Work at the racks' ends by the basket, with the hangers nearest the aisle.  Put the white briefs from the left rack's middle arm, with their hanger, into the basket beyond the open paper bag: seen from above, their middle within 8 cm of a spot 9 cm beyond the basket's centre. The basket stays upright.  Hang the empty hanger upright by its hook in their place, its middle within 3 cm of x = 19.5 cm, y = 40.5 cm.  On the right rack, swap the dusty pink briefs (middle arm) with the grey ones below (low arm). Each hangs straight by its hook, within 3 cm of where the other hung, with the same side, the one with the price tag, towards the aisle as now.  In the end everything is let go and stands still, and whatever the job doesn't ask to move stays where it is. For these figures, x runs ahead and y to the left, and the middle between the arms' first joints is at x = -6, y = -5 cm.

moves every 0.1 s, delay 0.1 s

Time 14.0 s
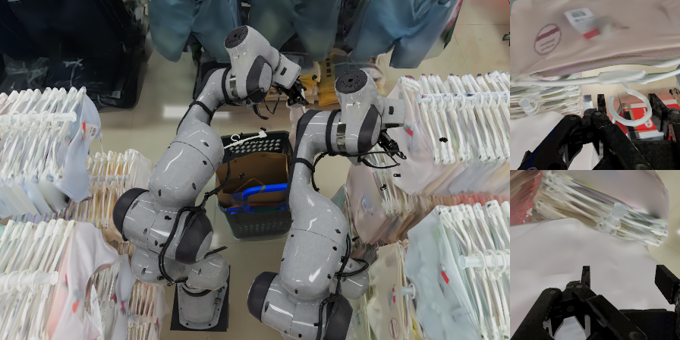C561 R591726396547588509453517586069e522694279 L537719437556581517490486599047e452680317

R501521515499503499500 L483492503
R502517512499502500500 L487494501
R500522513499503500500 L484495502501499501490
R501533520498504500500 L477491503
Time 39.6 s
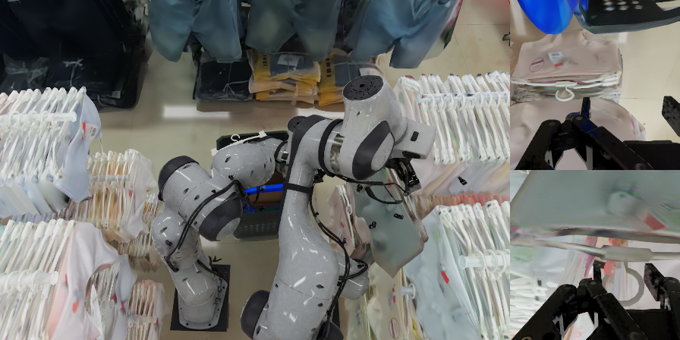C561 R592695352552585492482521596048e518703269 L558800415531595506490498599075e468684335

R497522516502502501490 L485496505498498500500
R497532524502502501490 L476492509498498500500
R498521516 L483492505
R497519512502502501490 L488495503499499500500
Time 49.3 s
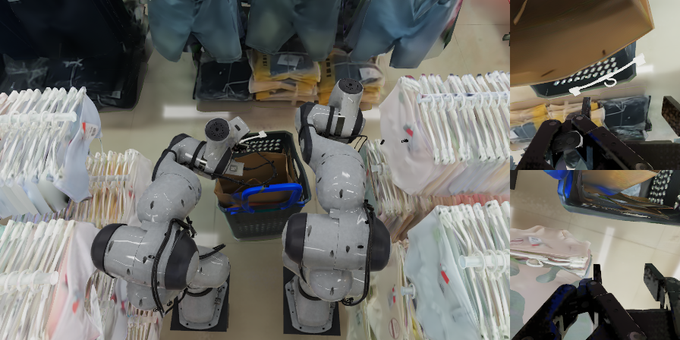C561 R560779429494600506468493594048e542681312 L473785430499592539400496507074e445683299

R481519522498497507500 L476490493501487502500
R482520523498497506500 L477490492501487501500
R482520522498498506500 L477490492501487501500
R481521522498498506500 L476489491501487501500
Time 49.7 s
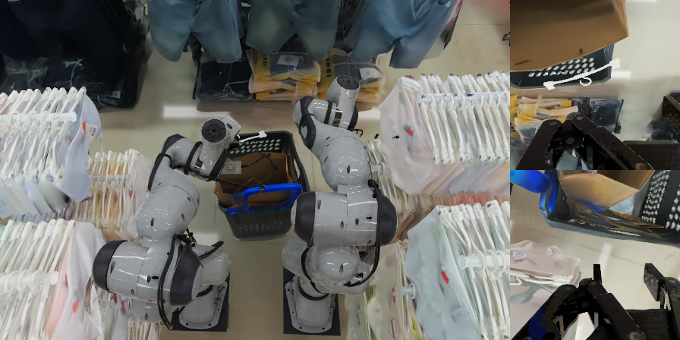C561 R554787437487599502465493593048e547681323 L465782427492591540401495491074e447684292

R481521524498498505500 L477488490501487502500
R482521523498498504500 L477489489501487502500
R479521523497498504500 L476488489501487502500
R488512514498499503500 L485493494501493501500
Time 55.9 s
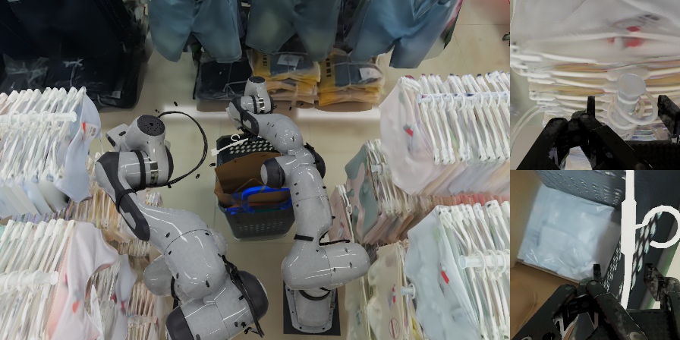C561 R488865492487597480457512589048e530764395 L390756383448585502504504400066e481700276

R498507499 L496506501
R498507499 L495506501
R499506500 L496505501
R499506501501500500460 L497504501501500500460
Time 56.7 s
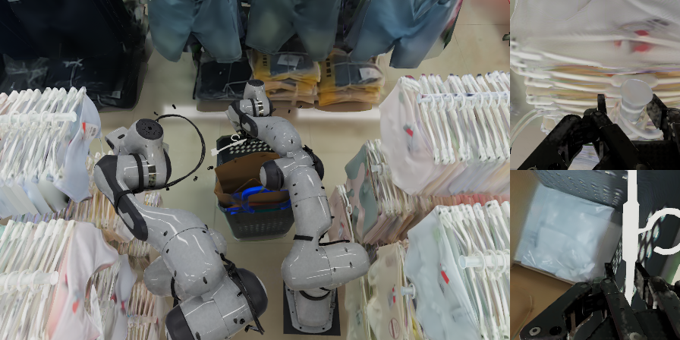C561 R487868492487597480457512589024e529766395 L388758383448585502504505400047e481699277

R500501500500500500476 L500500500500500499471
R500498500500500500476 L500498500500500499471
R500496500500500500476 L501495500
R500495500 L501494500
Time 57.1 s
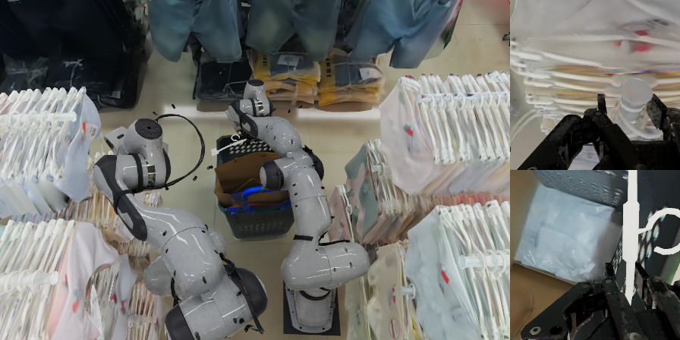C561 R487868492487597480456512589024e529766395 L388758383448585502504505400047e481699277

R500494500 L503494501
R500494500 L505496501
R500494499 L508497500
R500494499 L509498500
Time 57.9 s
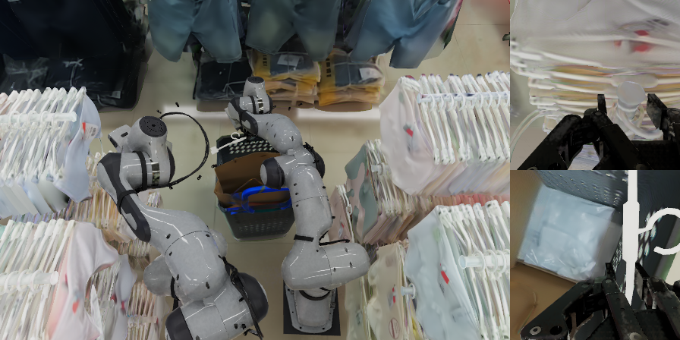C561 R487863492487597480456512589024e530762395 L393756383448586502504505400047e481700274

R500495499 L509499500e496503493
R500495499 L508499500
R500494500 L507499500
R500494500 L508500500
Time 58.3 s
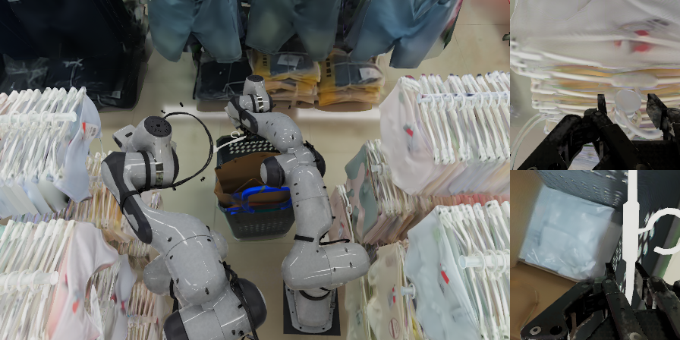C561 R487861492487597481456512589024e530760395 L395756383448586502504505400047e480702272

R500494499 L509500500
R500494499 L508499500
R500494499 L508499500
R499495499 L509499501
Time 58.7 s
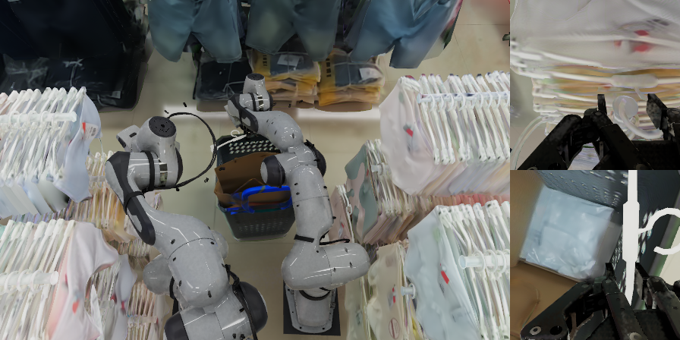C561 R487859492487597481456512589024e530759395 L398756383448586502504505400047e481703271

R500497499 L506500500
L503500500
hold
hold
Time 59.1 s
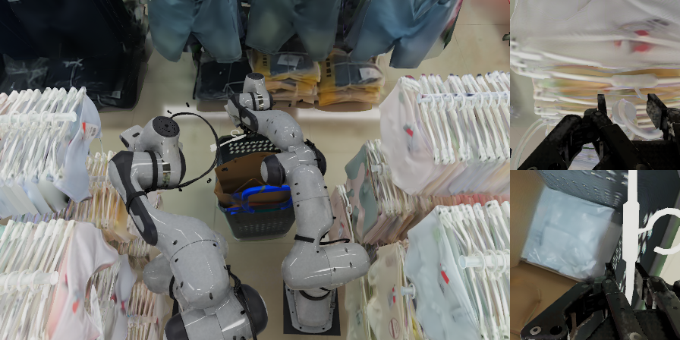C561 R487859492487597480456512589024e530758395 L400756383448586502504504400047e481703271

hold
hold
hold
hold
hold
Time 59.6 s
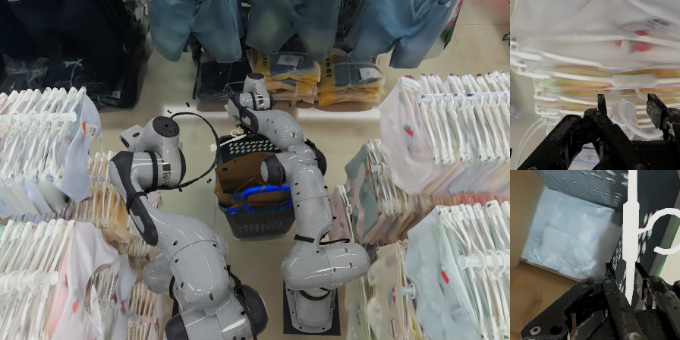C561 R487858492487597480457512589024e531755395 L400756383448586502504505400047e481704270

R498490500501501501490 L507501500
R498481501502501502490 L514503500499500500490
R505470500502500502490 L523506508499501501490
R512468499501499502490 L526508518500502501490
R515469500502499502490 L527510523501502501490
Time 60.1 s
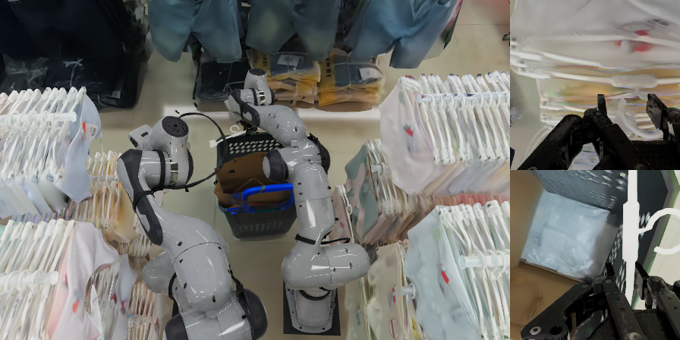C561 R488848492484597483457509590024e533746394 L408758386448585503501505400047e480703270

R516474500502498501490 L523510526501503501490
R516477499502497501490 L520508529501504502490
R517479499502497501490 L519509531501504502490
R513485500 L512507521
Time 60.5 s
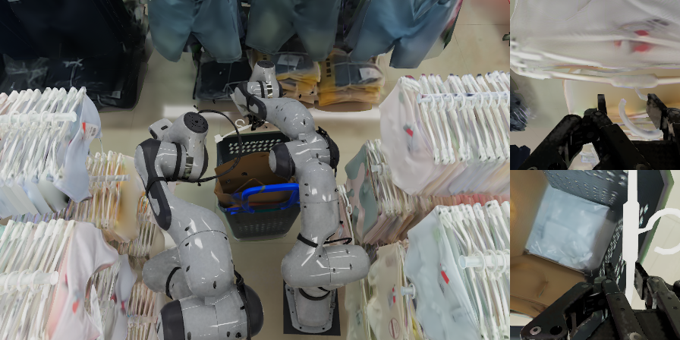C561 R495837493483598486453505588024e537735392 L417762398446584508496506400047e478699274

R513486499501498500490 L512506521502502501490
R514485499502497500490 L513505526502504501490
R519480500502497500490 L518509533502505501490
R515484499 L512507523501503501490
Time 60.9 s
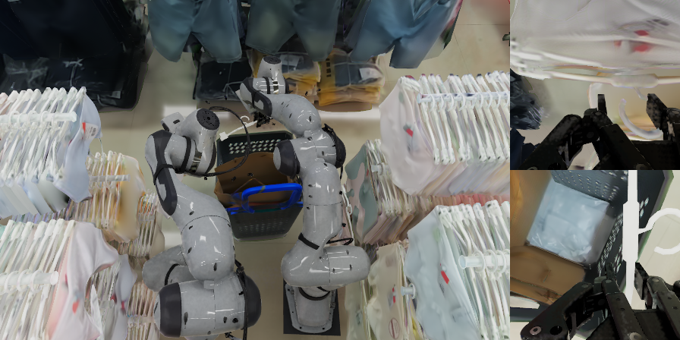C561 R502830493483598488451503587024e540729390 L423765408446583513490509401047e477695281

R513487499501498501490 L509505523502503501490
R515487499502497501490 L512506526502504501490
R522479499502497501490 L516510534502505501490
R515484498 L509507525501503501490
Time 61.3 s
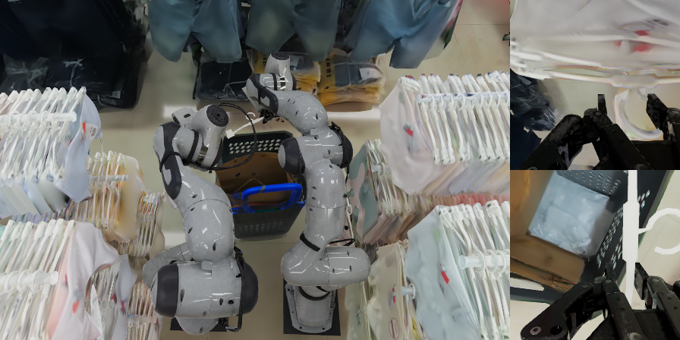C561 R509823493483598490448500585024e543723388 L429768418446582518484511402047e475690288

R513488498501498501490 L509504523501504501490
R515487499502497502490 L512505526502505501490
R523480499503497502490 L516509534502506501490
R517484498502498501490 L509508525501503501490
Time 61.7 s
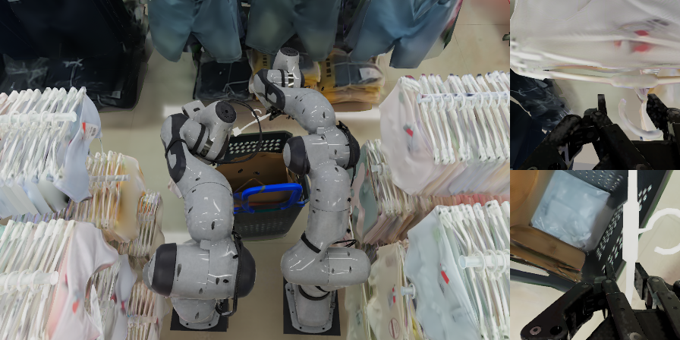C561 R516817493481598491445497583024e547718385 L434771429447581524477513404047e474687297

R513487497501497501490 L509505524501504500490
R515486498502497502490 L513505527501505500490
R524479498503497502490 L516509534502506499490
R518485497502497502490 L509507525501504500490
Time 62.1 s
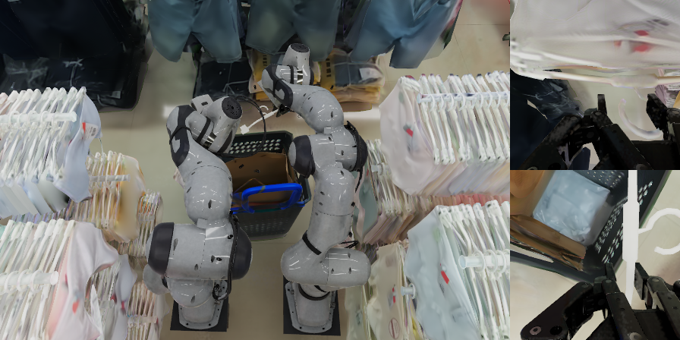C561 R524810492480598494442493581024e550713382 L440774440449581529470515406047e471684307

R513488497501497502490 L510506524501505500490
R516487498502497502490 L514506526501505499490
R525479497503497502490 L518509534501506498490
R518483495502497502490 L509507525500504499490
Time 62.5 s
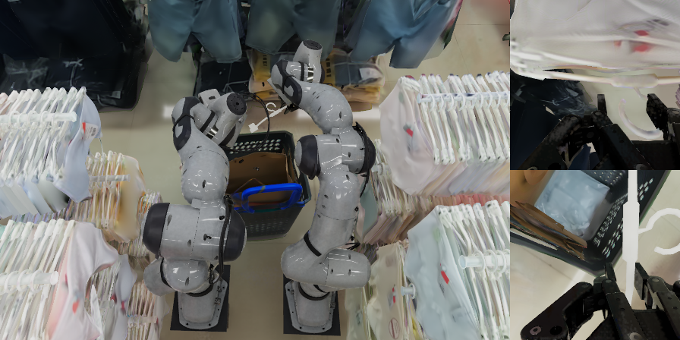C561 R530805491478597496439490579024e553709379 L445776449452581534464517408047e468682315

R514486495501497502490 L510507523500505499490
R517486496502496503490 L515508525500506498490
R525479495503496504490 L519512532500507497490
R517484494502498503490 L510509524500505498490
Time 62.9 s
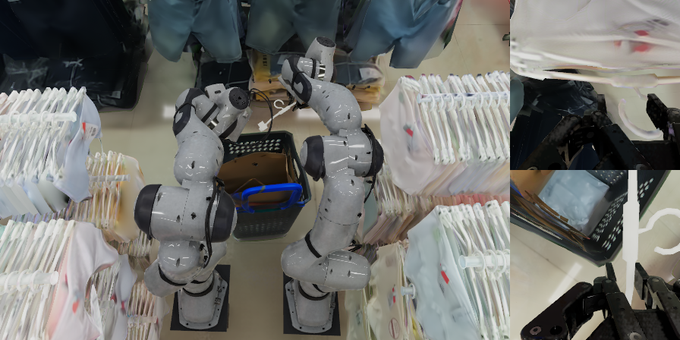C561 R538798490475597498436485575024e557705375 L451779459458583537457518412047e462681326

R513487494502497503490 L512510520499505498490
R515485495503496503490 L516512521498506497490
R525477493504496504490 L520518528497507496490
R516484494502497503490 L508512520498504497490
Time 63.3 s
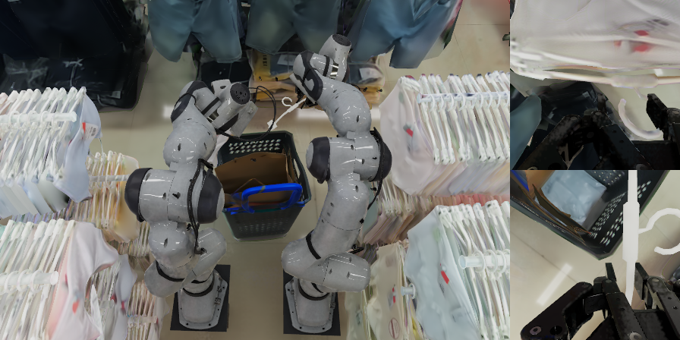C561 R546791488471596501433479572024e560701370 L457784468465585539450518415047e455682336

R508489494501497503490 L510514515498504498490
R509489495503497504490 L516518513497506498490
R518482492504497505490 L521528518495507496490
R513486492502498503490 L509518515496503497490
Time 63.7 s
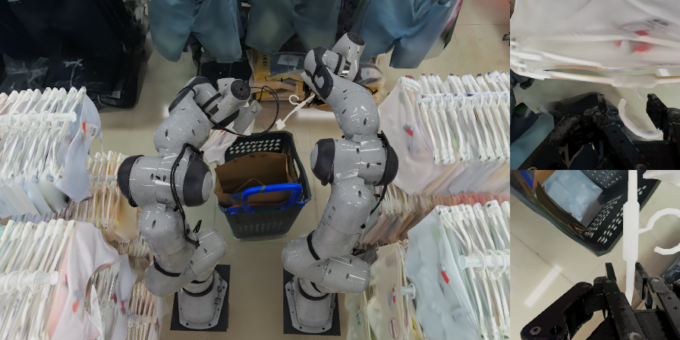C561 R553784485465594504432471567024e562698366 L465794475473589537443516419047e447686348

R504491494501498502490 L508515511497503498490
R501491496503498503490 L515519509496505498490
R509486494504498504490 L520532511494507496490
R508489493502499503490 L509524512495504497490
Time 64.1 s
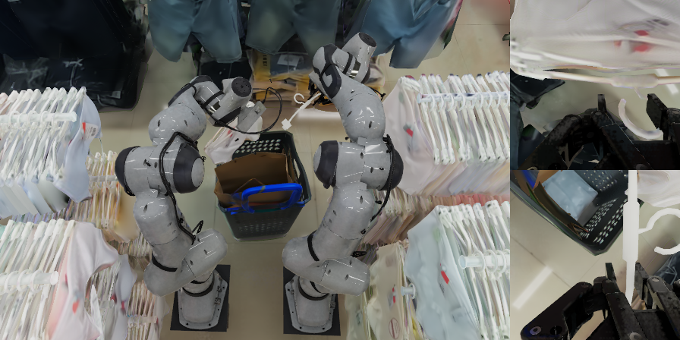C561 R555780483462592506431467565024e563696362 L470801478478591534439514422047e442690357

R502493494502499503490 L508520510496504498490
R499493495503499503490 L513522507495505499490
R503489493504499503490 L518533508493506497490
R502491494502499502490 L509525509495504498490
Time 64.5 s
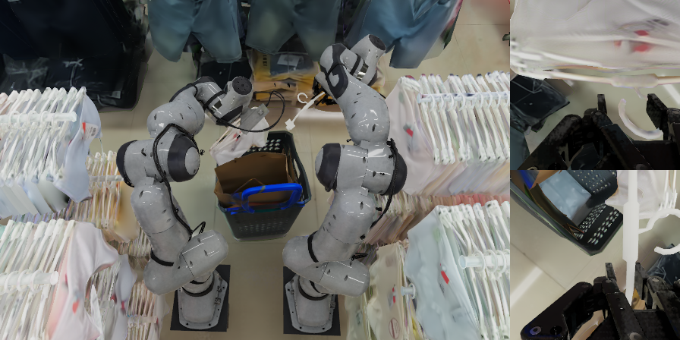C561 R557776479457590509432461562024e563693358 L476813481485595527433510426047e438698368

R499493495502499503490 L507522507496503498490
R499493495502499503490 L510525504495504499490
R500489493503499503490 L515536505493506497490
R499492495503499502490 L508527507495504498490
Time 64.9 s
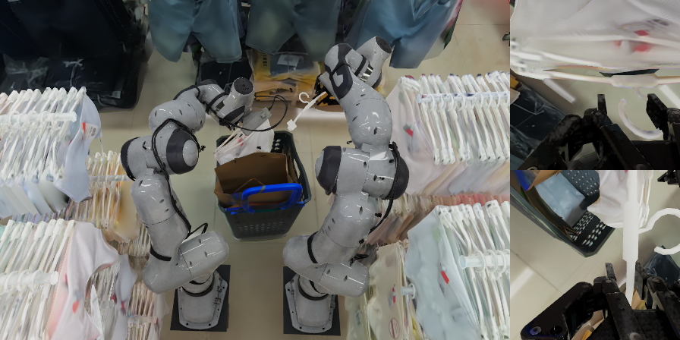C561 R557772477454588512433457560024e563691354 L481825483490597520429507430047e437706376

R496494495502499503490 L504523506495503499490e502517515
R497494494503500503490 L506525503494505499490
R497490493504500503490 L511536503493506498490
R497493495503500502490 L504526505496503498490
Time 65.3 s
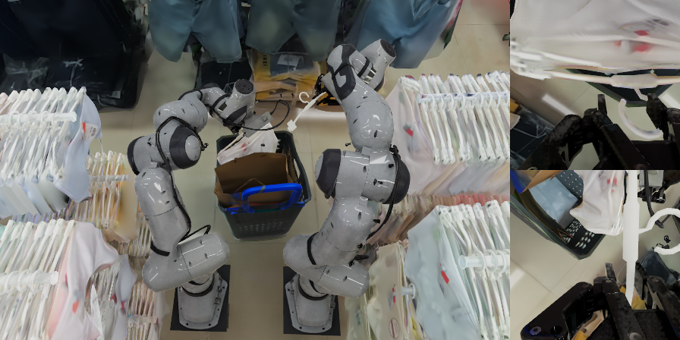C561 R556769475451586515434452558024e562689351 L484836484494599513425504434047e437714383

R495495496502499502490 L500522505496502499490
R494495496502499503490 L503524503495504500490
R495492494503500503490 L505535501494504499490
R493490493504500502490 L503538503495503498490
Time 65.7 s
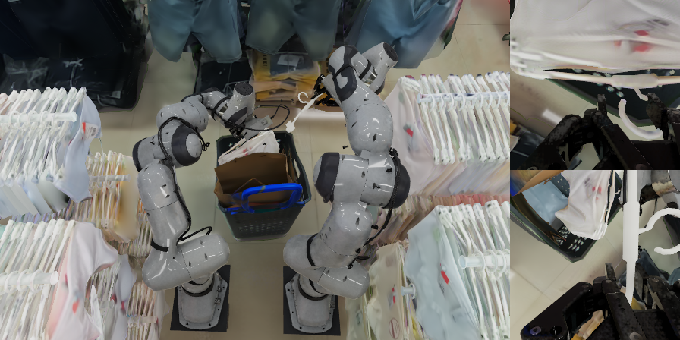C561 R554767473448583517436448556024e560687347 L486847484496600506422500438047e436724389

R491491493504500502490 L499533504496503499490
R491494495503500502490 L499527503497503499490e507518509
R492494495502500502490 L501530502498502499490e509519509
R491493496503500502490 L501531501498502499490
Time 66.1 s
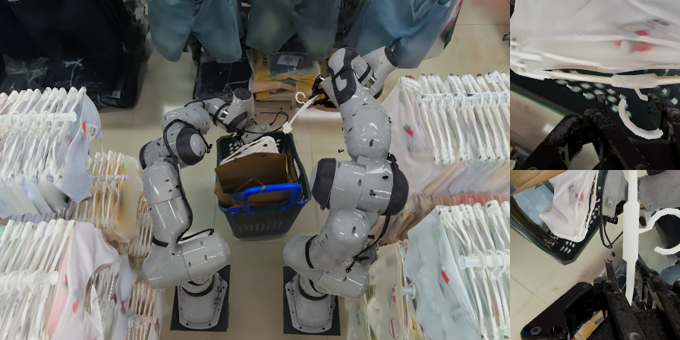C561 R551764470446581521437444554024e558685343 L485858485497600502420499441047e437733394

R493494497502499502490 L500526500
R493494497502500502490 L499528501500501499490
R492494497502500502490 L499529500501502499490
R493495498 L500524499
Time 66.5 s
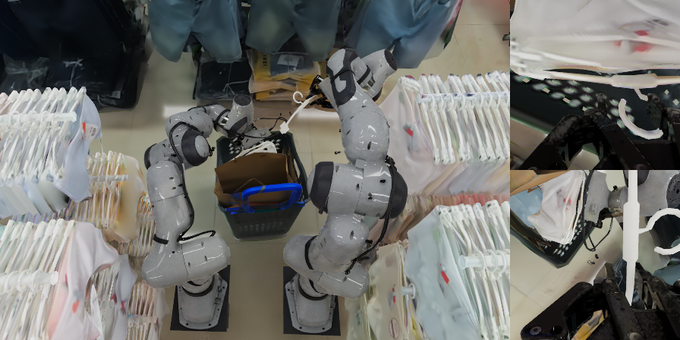C561 R548762469443579523439441553024e556684340 L486869484499600501418500442047e439739396

R493495497502500501490 L500527500
R492495498502499502490 L499527501502502500490
R492494497503499502490 L501535500504503499490
R492493497 L500538500505502498490
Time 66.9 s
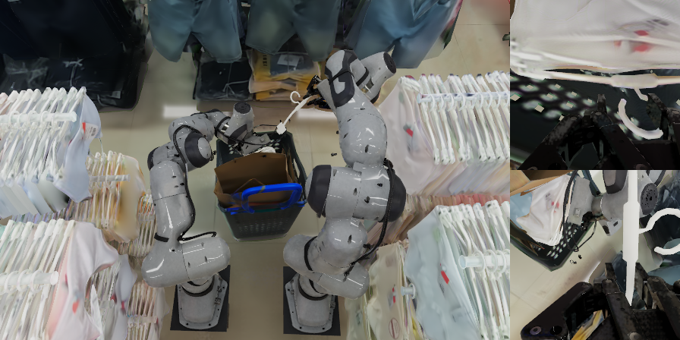C561 R544760467442577525440438550024e555683337 L487882483501600503416502445047e440747398

R493494497502500501490 L498533503506502498490
R493496498502500502490 L499530505506502499490e510518503
R496497499 L500520503504501500490e510511502
R497498499 L501518503505501500490
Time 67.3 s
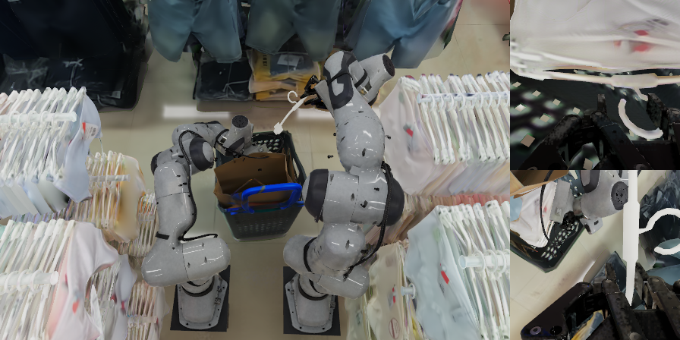C561 R542758466440576527441436549024e553682335 L487893484503599510415508447047e440755399

R498497499 L501516504505502500490
R497497499 L499521503506502499490
R497497499501500501490 L500515501503501500490
R497498500 L500508502503501501490
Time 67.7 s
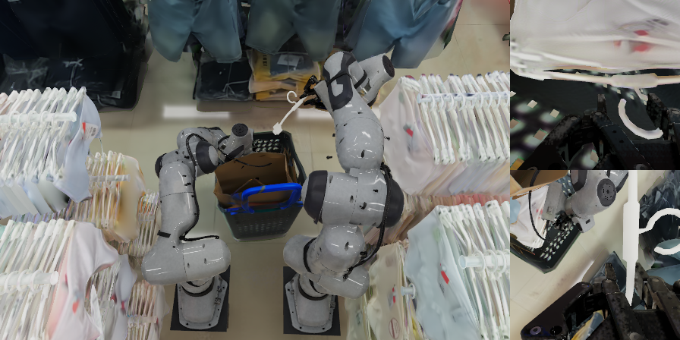C561 R541757466440575527441435549024e553682334 L487901485505598517414513451047e443760400

R498498500 L500508502503501501490
R499498500 L499512500503500500490
R498498500 L498512501503500499490
R498498500 L499508502
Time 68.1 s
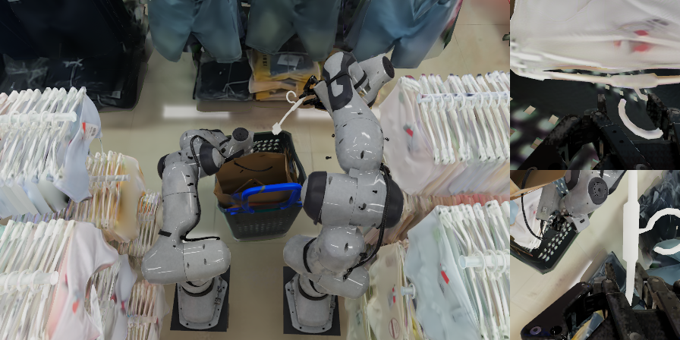C561 R541757465440575528442435549024e552682333 L487904485505598520414514452047e445762400

R498498500 L499507502502501500490
R498498500 L500509501502501501490
R498498500 L499508501
R498499500 L499505500
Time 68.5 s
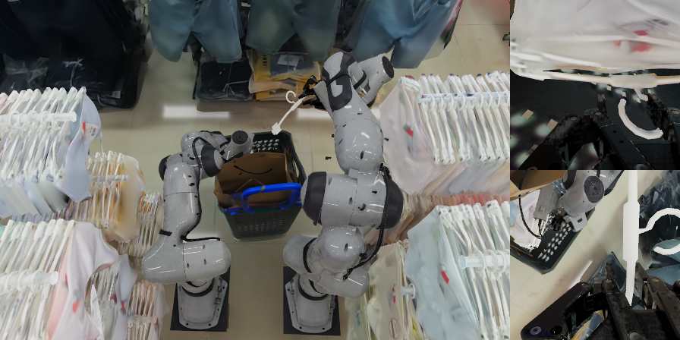C561 R541757465440575528442435549024e552682333 L488906485505597522413515453047e445764400

hold
hold
hold
hold
L499501500501500500516
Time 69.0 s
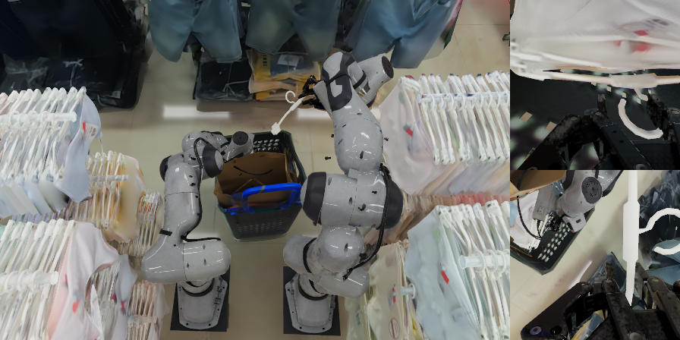C561 R540757465440575528442435548024e552682333 L488906486505597522413515453047e446765400

L499501500501500500516
L499501500500501500516
L501500500500500500511
hold
